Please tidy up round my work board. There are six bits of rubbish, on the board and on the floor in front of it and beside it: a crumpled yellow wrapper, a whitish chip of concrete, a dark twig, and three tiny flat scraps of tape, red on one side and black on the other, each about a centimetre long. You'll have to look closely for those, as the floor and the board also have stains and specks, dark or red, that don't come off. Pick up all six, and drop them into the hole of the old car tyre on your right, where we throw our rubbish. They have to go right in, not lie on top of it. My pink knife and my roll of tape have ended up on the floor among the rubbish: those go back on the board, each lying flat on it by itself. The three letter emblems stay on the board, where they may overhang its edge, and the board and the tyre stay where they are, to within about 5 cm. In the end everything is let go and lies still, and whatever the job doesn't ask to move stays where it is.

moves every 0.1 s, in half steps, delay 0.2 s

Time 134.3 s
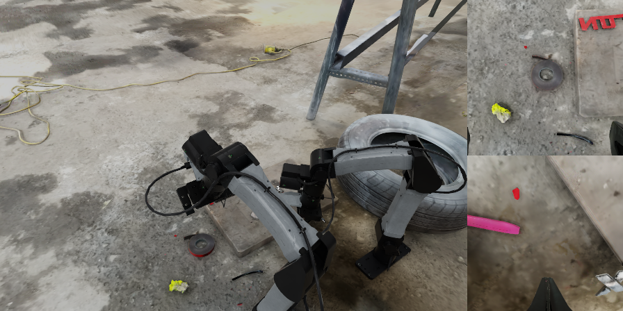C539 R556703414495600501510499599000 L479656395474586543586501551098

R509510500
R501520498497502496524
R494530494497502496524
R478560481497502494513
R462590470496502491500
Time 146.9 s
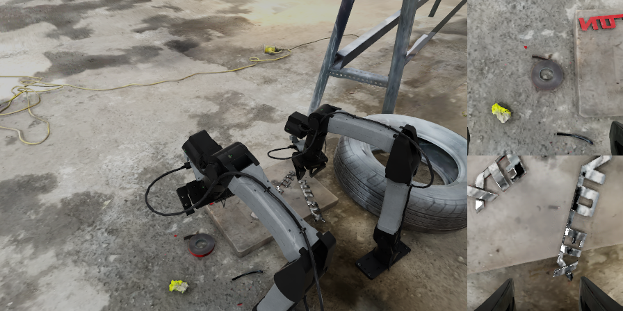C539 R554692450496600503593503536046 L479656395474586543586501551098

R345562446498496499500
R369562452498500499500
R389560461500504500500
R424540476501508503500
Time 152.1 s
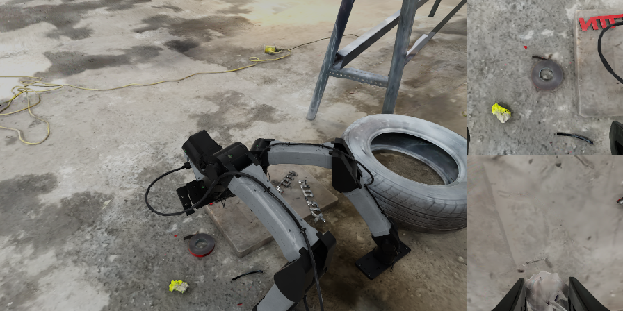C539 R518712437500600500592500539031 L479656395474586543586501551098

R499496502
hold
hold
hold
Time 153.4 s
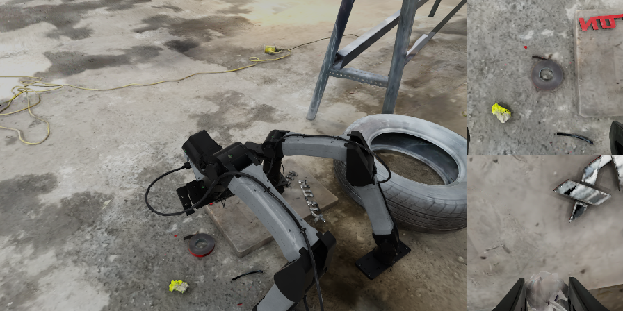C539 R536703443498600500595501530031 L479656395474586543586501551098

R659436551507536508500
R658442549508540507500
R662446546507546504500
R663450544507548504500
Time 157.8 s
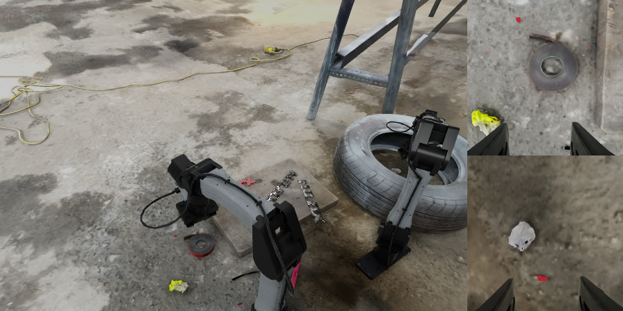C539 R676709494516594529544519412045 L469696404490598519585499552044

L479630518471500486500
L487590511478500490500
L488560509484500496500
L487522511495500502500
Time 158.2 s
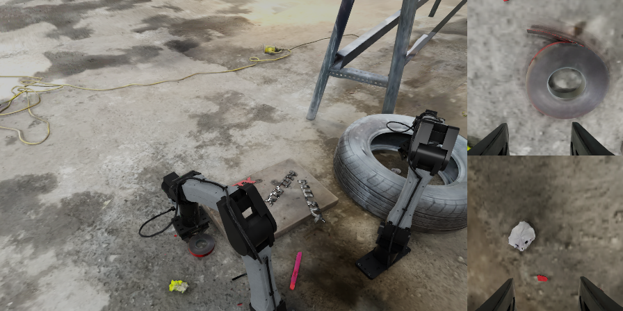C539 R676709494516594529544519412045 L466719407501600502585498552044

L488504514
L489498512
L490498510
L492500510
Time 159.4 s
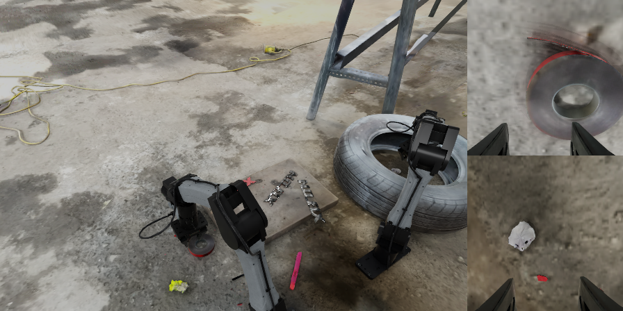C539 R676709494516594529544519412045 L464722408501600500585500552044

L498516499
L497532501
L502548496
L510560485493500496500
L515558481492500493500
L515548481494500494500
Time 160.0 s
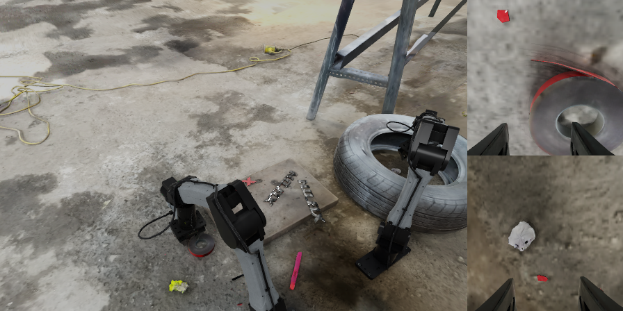C539 R676709494516594529544519412046 L462726411498600503585500552044

L514534483494500494500
L515526481494500494500
L515526481494500494495
L515524481494500494495
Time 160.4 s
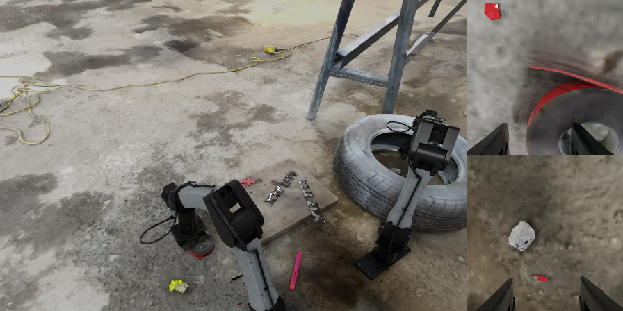C539 R676709494516594529544519412046 L462730411498600502585500552043

L514524478494500494494
L513524477493498496494
L513524477493498496494
L511524476493498496494
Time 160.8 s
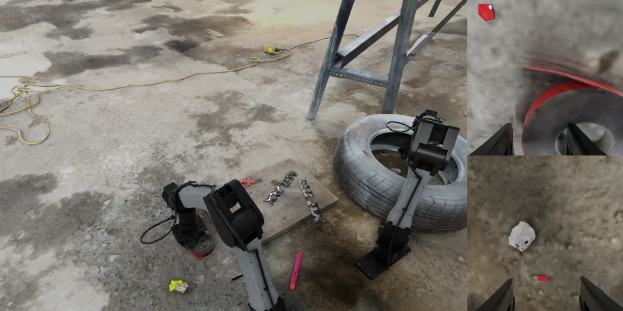C539 R676709494516594529544519412046 L463730411499600503586499552036

L509524475492498498494
L507524474492498498494
L506524473492498498494
L506524473492498498494
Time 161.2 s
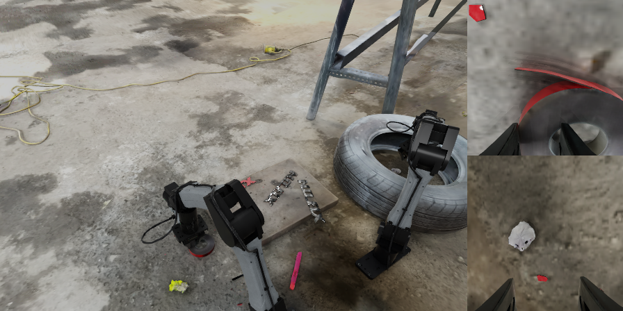C539 R676709494516594529544519412046 L464730412500600503586499551027

L507524474492498498494
L507524474492498498494
L510524474490498497494
L508524473490498497494
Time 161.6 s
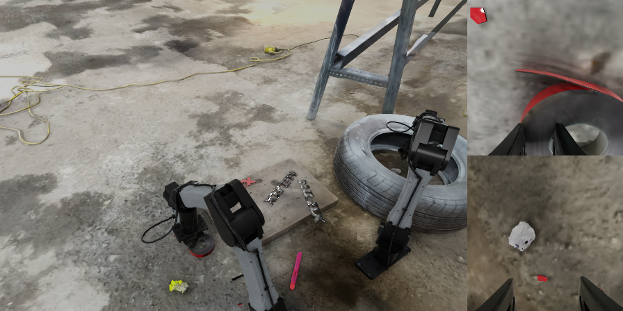C539 R676709494516594529544519412046 L464730412499600504586499551019

L508524473490498497494
L507524472490498497494
L505524471490498497495
L503524470490498497495
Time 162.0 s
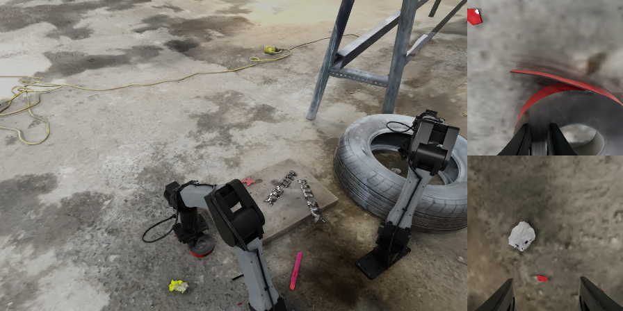C539 R676709494516594529544519412046 L464730412499600504586499551013

L503524470490496497495
L503524470490496497495
L505526471490498497495
L505524471490498497500
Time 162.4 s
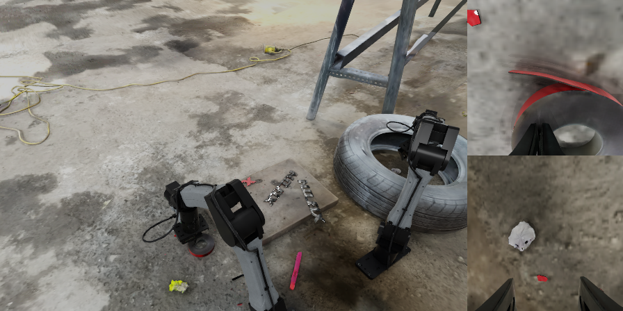C539 R676709494516594529544519412046 L464730412499600504586499551000

L506524469491498495500
L506524469490498497500
L505516471491498495507
L505508471491498495500
L505490471490498497500
L503468474492498498500
L501452478494498499500
L495436493
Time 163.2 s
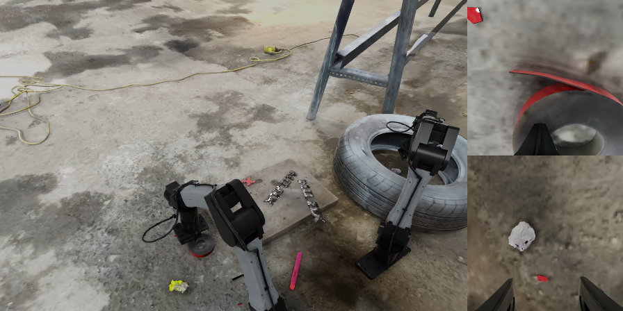C539 R676709494516594529544519412046 L465729409501600499586500551000

L489442503507498504500
L488454505509498505500
L491462504509498505500
L494464503509498505500
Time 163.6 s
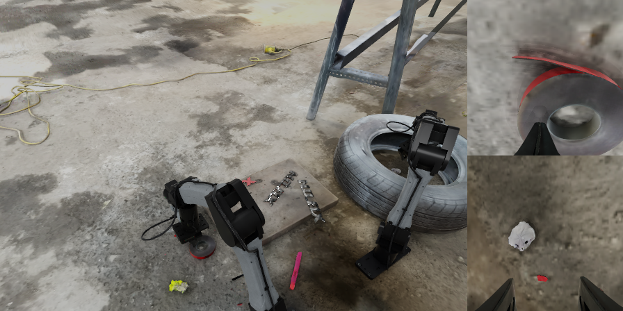C539 R676709494516594529544519412046 L465726409502600497586500552000

L494464503509500505500
L494464503509500505500
L494468503507500504500
L495480504
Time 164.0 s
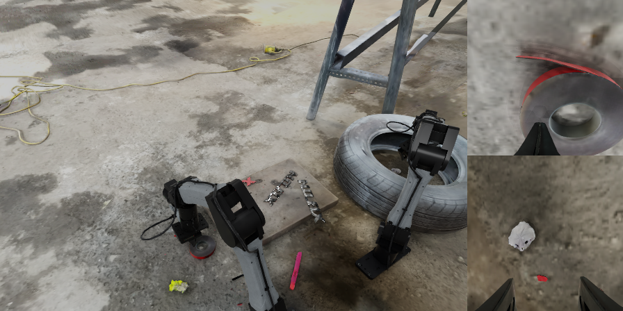C539 R676709494516594529544519412046 L464723409500600499585500552000

L501492503
hold
hold
hold
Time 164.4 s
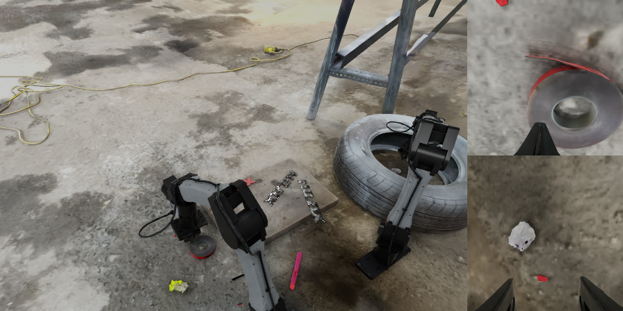C539 R676709494516594529544519412046 L464722409499600500585501552000

hold
L507502488500500500540
L513502477500500500540
L513504477498500499523
L510508482
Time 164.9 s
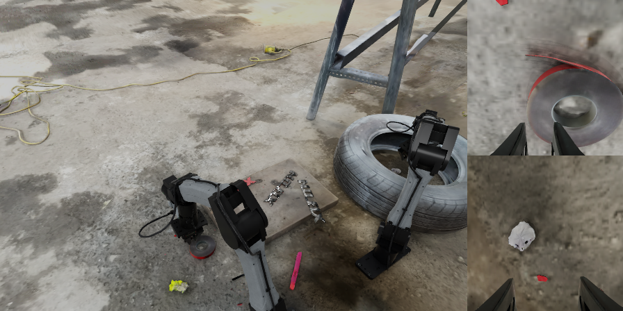C539 R676709494516594529544519412046 L464721408499600500585501552039

L507514488
L509516489
L509516489
L509516489
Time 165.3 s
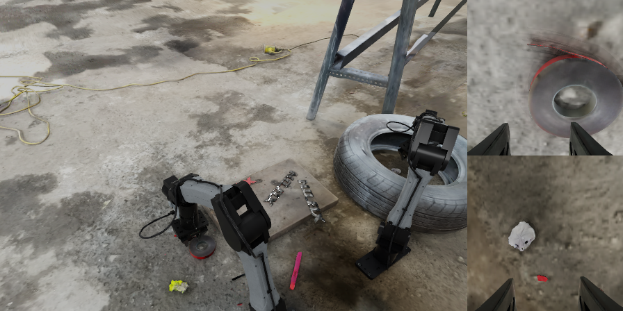C539 R676709494516594529544519412046 L465720407499600500585501553043

L505512491
L502506496
hold
hold
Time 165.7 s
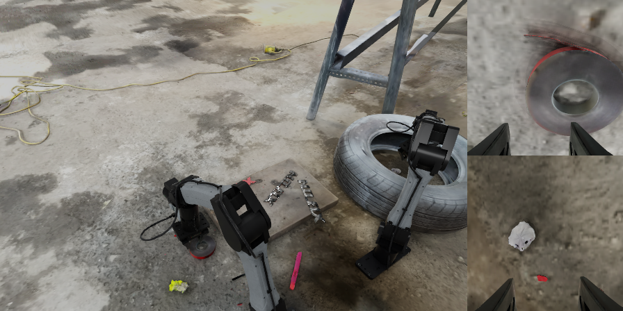C539 R676709494516594529544519412046 L466721406500600499585500552043

hold
L496518503
L494534506
L497548501
L502560496
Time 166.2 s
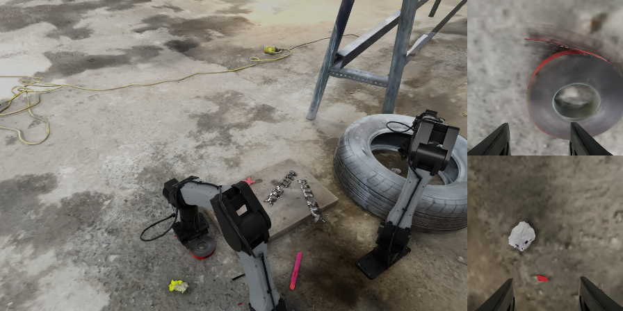C539 R676709494516594529544519412046 L465722407498600501585501552043

L506562494494500494500
L507558492493500492500
L507544492492500493500
L507536492494500494500
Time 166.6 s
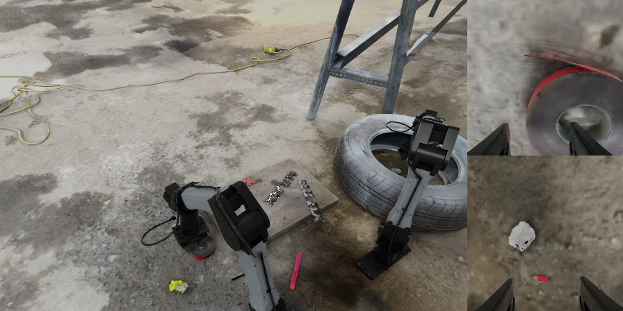C539 R676709494516594529544519412046 L464728407497600502585501552043

L508530493494500494495
L508526493494500494495
L505524496494500494494
L505522496494500494494
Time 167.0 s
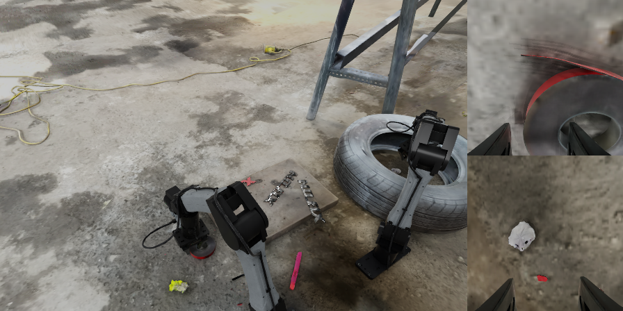C539 R676709494516594529544519412046 L465730407498600502585501552039

L505522496494500494494
L505522496496500495494
L504518497496500495494
L503510499497500496494
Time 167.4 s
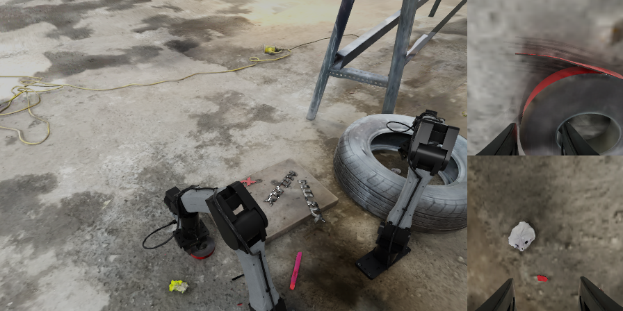C539 R676709494516594529544519412046 L465732406499600500585501552030

L502506501498500499494
L500502500500500500494
L500502500500500500495
L500502500500500500495
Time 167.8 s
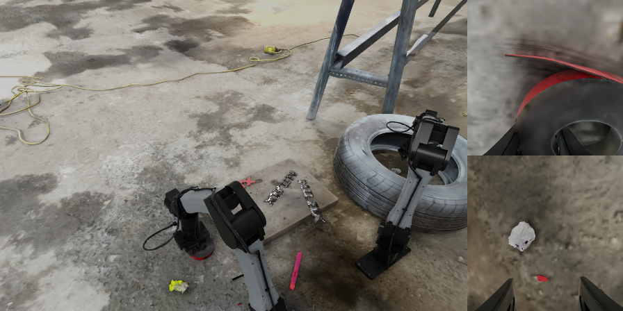C539 R676709494516594529544519412046 L465733406500600500585501552026

L500494500500500500507
L499486502
L499466502
L497446505
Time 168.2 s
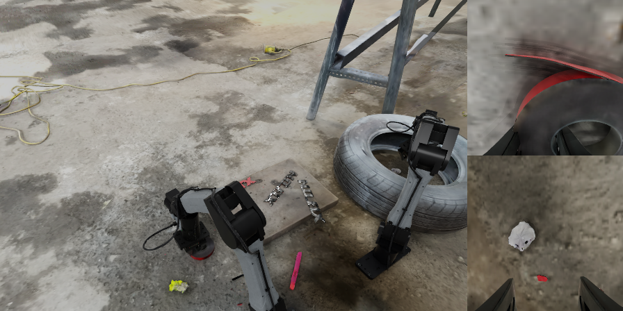C539 R676709494516594529544519412046 L466732406500600499585500552026

L492432510
L488424514508500507500
L488436514510500508500
L487446516511500509500
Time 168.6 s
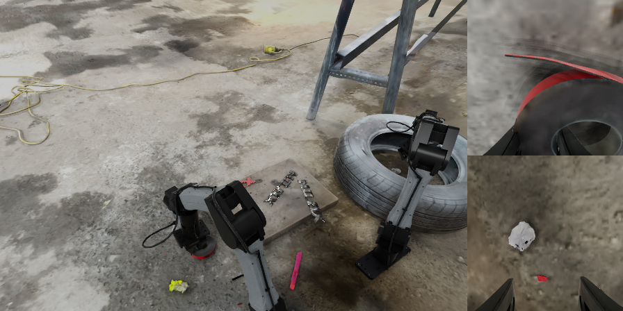C539 R676709494516594529544519412046 L466728405503600495585500552026

L491454513511500509500
L491456513510500508500
L491456513510500508500
L491458513511500509500
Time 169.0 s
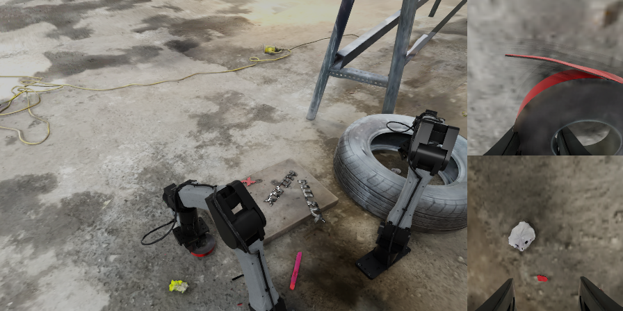C539 R676709494516594529544519412046 L466726405503600496585500552026

L491464511510500508500
L496478507506500506500
L498492504
hold
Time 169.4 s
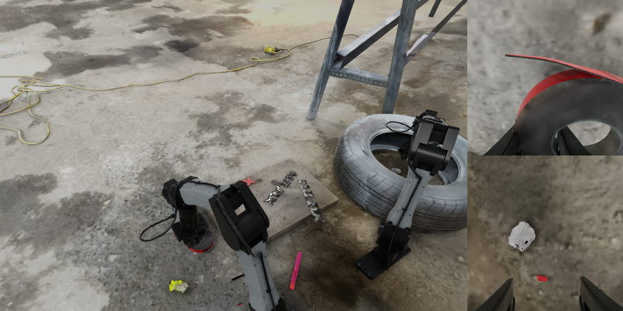C539 R676709494516594529544519412046 L465721407499600500585501552026

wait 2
L509496505500500500504
L516490509
L534478521
L554466539
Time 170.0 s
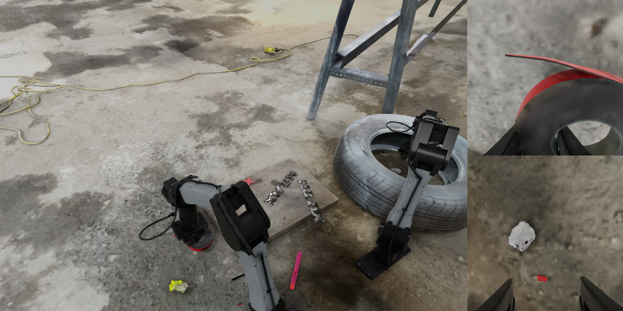C539 R676709494516594529544519412046 L466721407500600499585501552026

L578464561
L592466574
L602482577502494501500
L603496575500492500500
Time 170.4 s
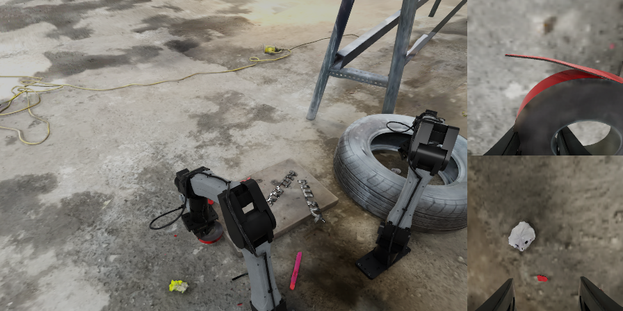C539 R676709494516594529544519412046 L477716415500600500587501549026

L589516563498488499500
L578534552496488498500
L552546534493486496500
L535546524493488496500
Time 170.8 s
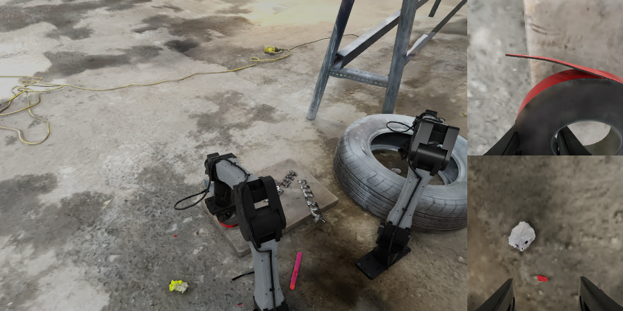C539 R676709494516594529544519412046 L493714426499600502588500548026

L516544516495490497500
L508546511496494498500
L507548504495496497500
L509550496492498498500
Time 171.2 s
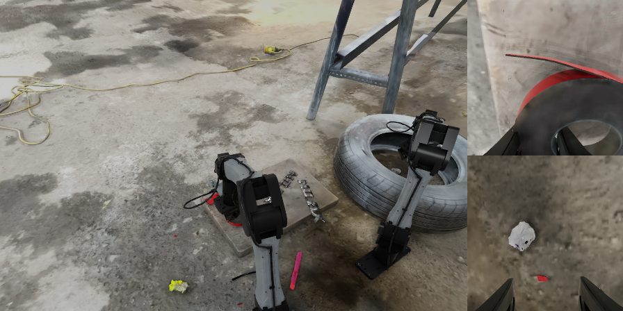C539 R676709494516594529544519412046 L496717430499600503586500551026

L511550488489498496500
L511546488489498496500
L511542488489498496516
L511542488489498496516
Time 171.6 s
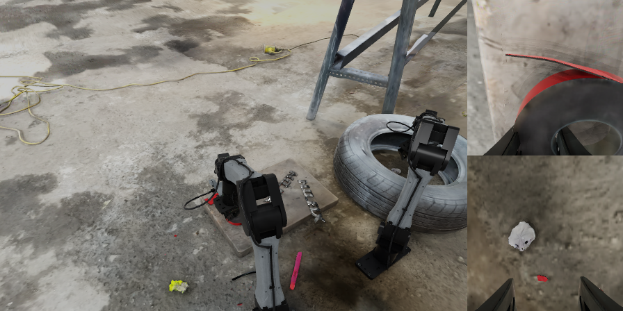C539 R676709494516594529544519412046 L496718430498600505585499552029

L511542488489498496510
L511542488489500496500
L510534490490500497500
L506518494
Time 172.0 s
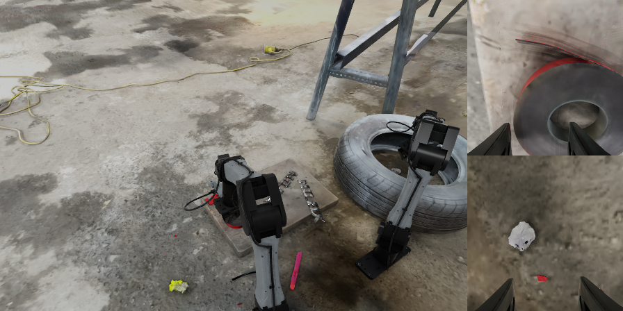C539 R676709494516594529544519412046 L497721430499600502585500552041

L503498499
L501488498
L501470498
L501452503
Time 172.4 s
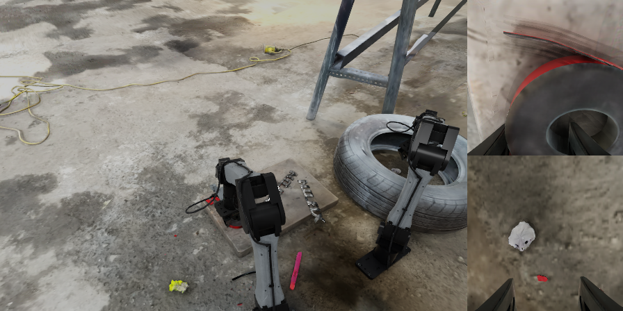C539 R676709494516594529544519412046 L497723429500600500585500553041

L497434510
L495424518508500502500
L495440518510500503500
L496458516510500503500
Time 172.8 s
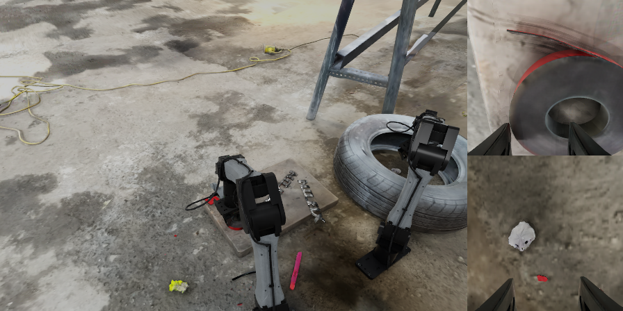C539 R676709494516594529544519412046 L498716428501600496585501553041

L497468510508500502500
L497470510508500502500
L496470511508500502500
L496470511508500502500
L497474510508500502500
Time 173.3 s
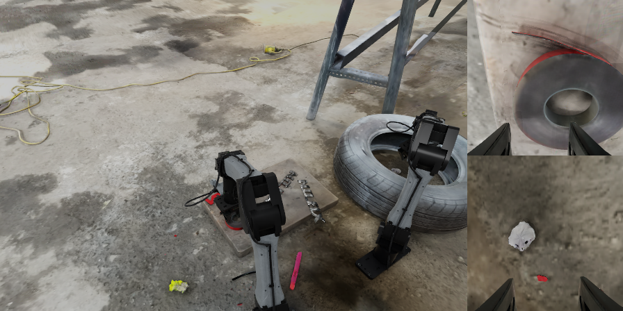C539 R676709494516594529544519412046 L498715429501600497585501553041

L498480504
L499484502
L499486502
L499492502
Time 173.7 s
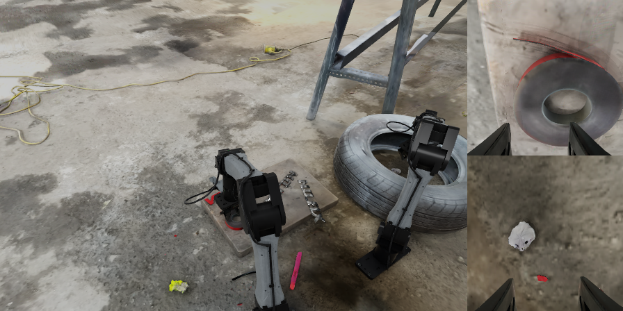C539 R676709494516594529544519412046 L497713430500600500585500553041

hold
hold
hold
L509498491500504500491
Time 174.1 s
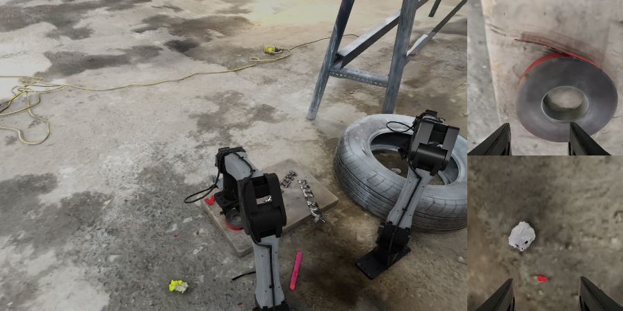C539 R676709494516594529544519412046 L497712430500600501585500553039

L519494483499506502491
L547496460497516501500
L572504437496524500500
L598520415496538500500
L611532403496546500500
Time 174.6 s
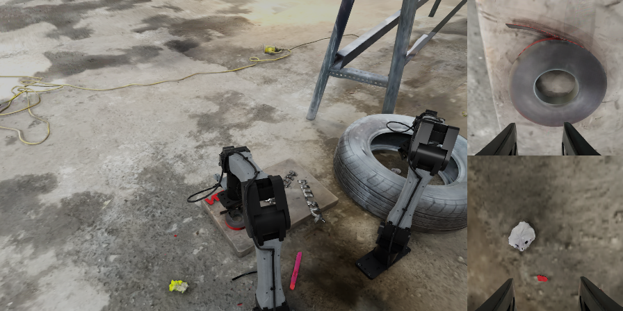C539 R676709494516594529544519412046 L504709425500600501588500548033

L619544397495556502500
L617552396495562502500
L615556395495570502500
L614556394494574503500
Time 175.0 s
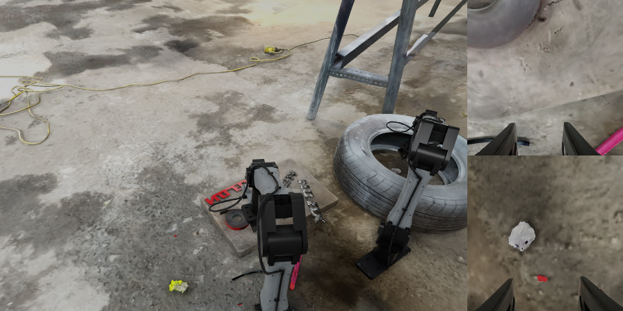C539 R676709494516594529544519412046 L525712409500600502598500521033

L599550404494570503500
L583546416494566503500
L553536440495548504500
L533530457495534504500
